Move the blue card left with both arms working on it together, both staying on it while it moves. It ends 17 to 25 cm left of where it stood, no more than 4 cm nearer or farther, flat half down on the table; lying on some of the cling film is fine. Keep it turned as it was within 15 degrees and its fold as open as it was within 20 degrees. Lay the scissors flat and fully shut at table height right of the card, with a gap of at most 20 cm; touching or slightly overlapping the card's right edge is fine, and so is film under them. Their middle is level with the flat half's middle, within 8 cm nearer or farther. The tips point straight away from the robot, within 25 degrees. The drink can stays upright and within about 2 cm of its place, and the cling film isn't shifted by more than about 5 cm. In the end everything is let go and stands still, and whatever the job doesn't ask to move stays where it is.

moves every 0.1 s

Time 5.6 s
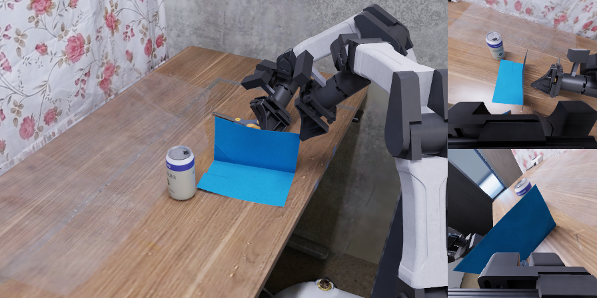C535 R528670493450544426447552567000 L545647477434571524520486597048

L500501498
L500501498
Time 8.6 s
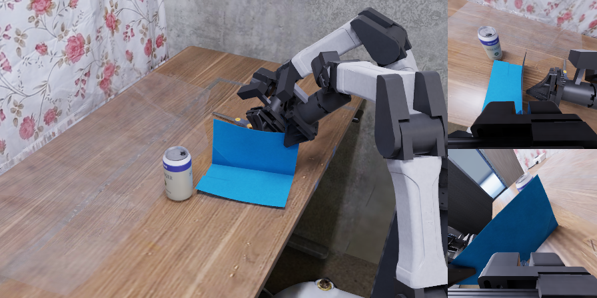C535 R526674487450543425446552566000 L536657479433570524520487597001

R500486487501503500500 L507496501502500497499
R503481482501504500500 L513491499503501497499
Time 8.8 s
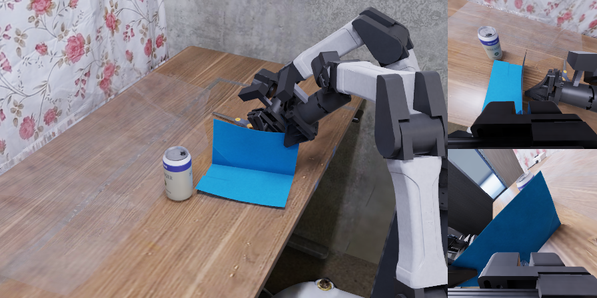C535 R527674485450543425447553566000 L536658479433570523520487597001

R503477481502505502500 L518486495504501498499
R498478480503506502500 L519484488504503498499
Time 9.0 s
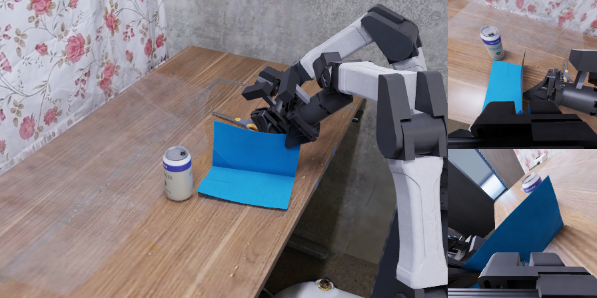C535 R529671481449543425447553567000 L538658477432570523520488597002

R496483476502506501500 L519482484506504498499
R490488469502506500500 L510482477506504497499
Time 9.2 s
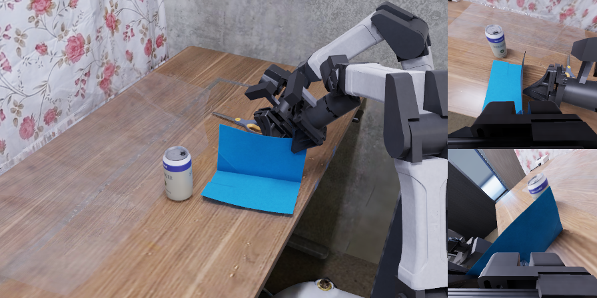C535 R529668476448542426447553567000 L541657471433571522521491597002

R486492465502506500500 L501481475508504497499
R485494478503506500500 L499481489509504497499
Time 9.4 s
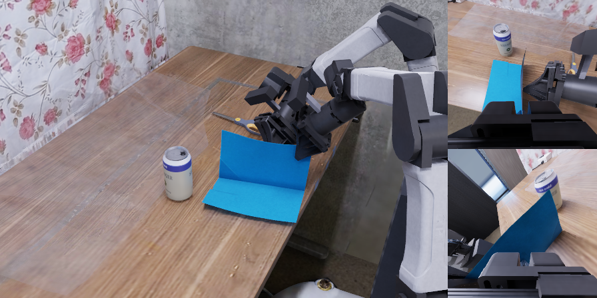C535 R529668468449542425448554566000 L542657464433572520522493597002

R481494480503506501500 L494481491511504497499
R478495479503507501500 L489482489512504497499
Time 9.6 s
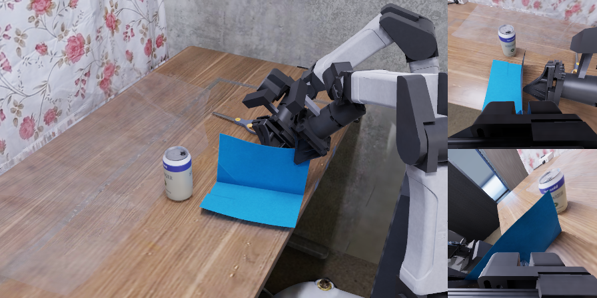C535 R528668465448542425448554566000 L540657460433572521523493597002

R483496483503506500500 L492482493511504497499
R482495477503506500500 L489481490510505498499
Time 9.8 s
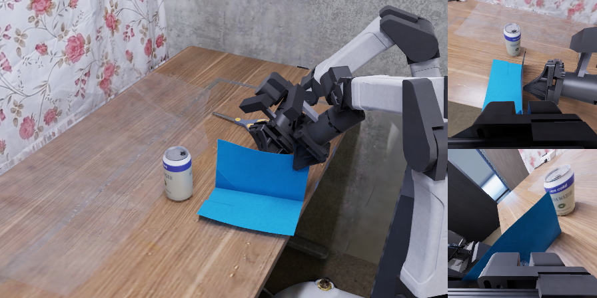C535 R526668460449542425448553566000 L539657455434572521523493597002

R479495475503507500500 L485482488511505499499
R483496481502507500500 L489483493511505499499
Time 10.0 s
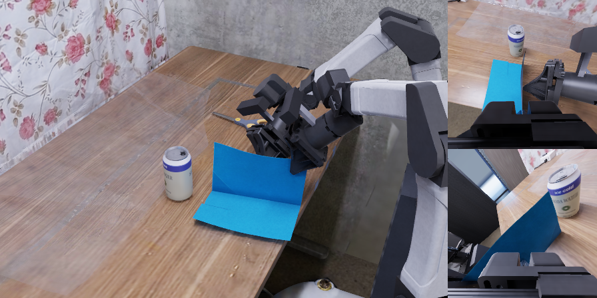C535 R524668455448543426448553567000 L537657450435573522524492597002

R482497476502506500500 L487483490510505499499
R481500475501506499500 L485484490510505499499
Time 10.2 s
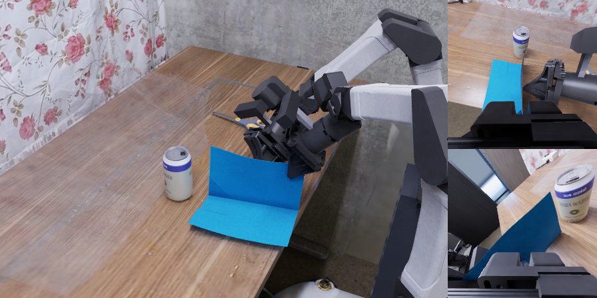C535 R522667451448543426448552568000 L535656446435573522524492597002

R484501482501506498500 L488485495510505499499
R481503477501504498500 L484486493510505499499
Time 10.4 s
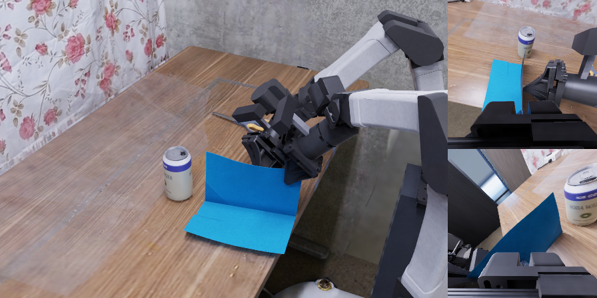C535 R521666446448543426447552567000 L533656441435573522524492597002

R477506477501505498500 L481486493511506500499
R478507482501505498500 L484486498511505500499
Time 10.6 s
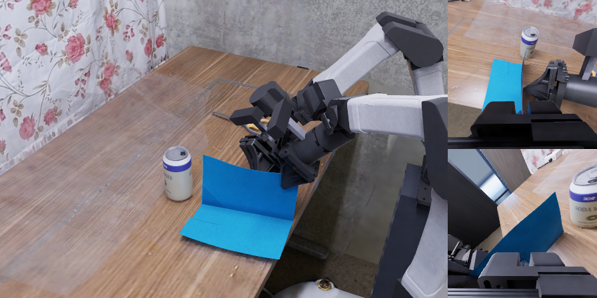C535 R520667442448543426448552567000 L531657437436573523525492597002

R476508483501504498500 L482487498511505501499
R476509488501504498500 L482487502511505501499
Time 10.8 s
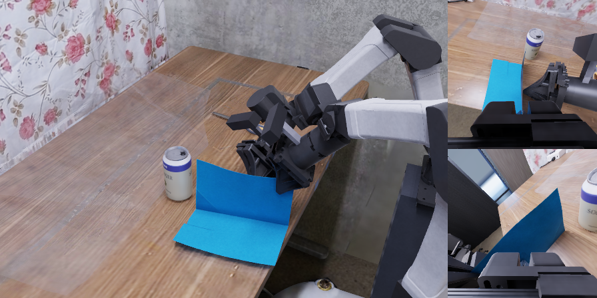C535 R518667439449543426447552567000 L528657434436573523525492597002

R475511490501504498500 L481488501511504501499
R480509493501504499500 L485487506510504501499
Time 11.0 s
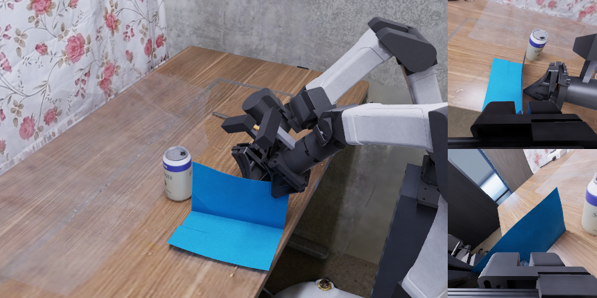C535 R515668437449543426447552567000 L526658432436573524525490596002

R482510497501504498500 L488488507509503501499
R483510499501504498500 L489489507509503501499
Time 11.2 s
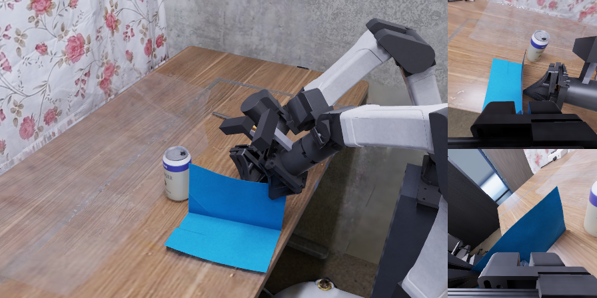C535 R514668436449543426447552567000 L524658431436573524525490596002

R482511500501504498500 L488491505509502501499
R484511500501504498500 L489492505508501501499
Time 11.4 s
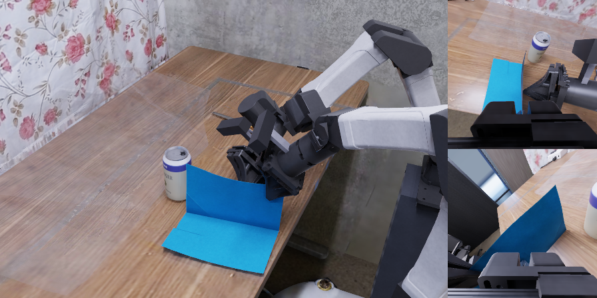C535 R513669435449543425447552567000 L523658431436573525524489596002

R485510500501504498500 L491493504507501501499
R485510501502504498500 L491494503506501501499
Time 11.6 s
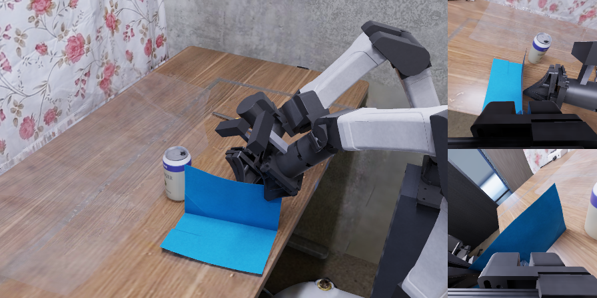C535 R512669435449543425447552566000 L522658430436573525524488596002

R484510501502504498500 L490495502505501500499
R485510501502504498500 L491495501505500500499
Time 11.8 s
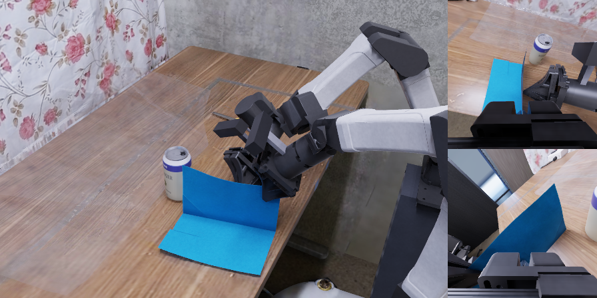C535 R511669435449542425446552566000 L521658430436572525523488596001

R488510502502504498500 L493495502505501500499
R490510503502504497500 L495495504504501500499
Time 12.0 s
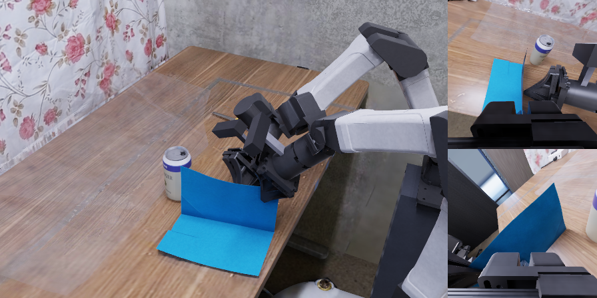C535 R511669434449542425446552566000 L521658429436572525523487597001

R490509503502504497500 L497495505504502500499
R490509503502504497500 L497495505504502500499
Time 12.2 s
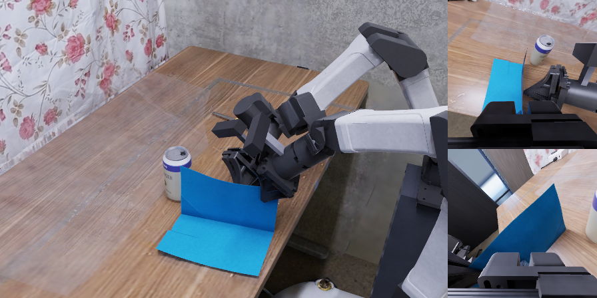C535 R510669434449542425446552566000 L520658429436572525523487597001

R491510503502504497500 L497495504504502500499
R492511503502504497500 L497495505504502500499
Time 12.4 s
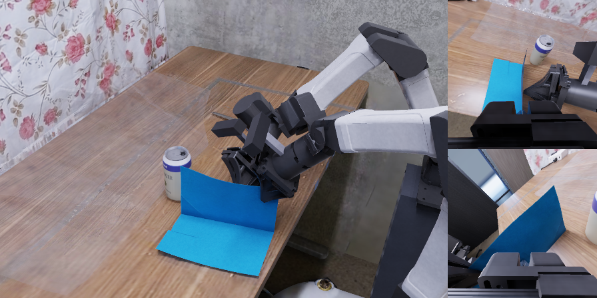C535 R510669434449542425446552566000 L520658429436572525523487597001

R493511503502504497500 L497495505504502500499
R493511503502504497500 L497495505504502500499
R493511503502504497500 L497495504504502500499
R493512503502504497500 L497495505504502500499
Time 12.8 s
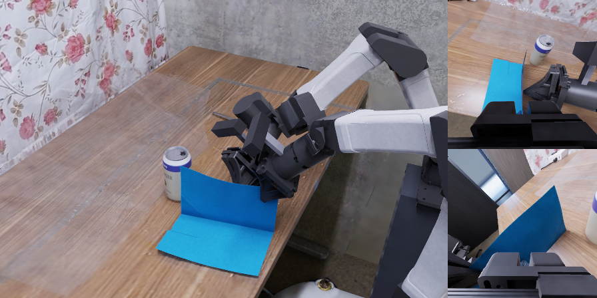C535 R510669434448542425446552566000 L520658429436572525523487596001

R493512503502504497500 L497495504504501500499
R493510503501504497500 L498495504504501500499
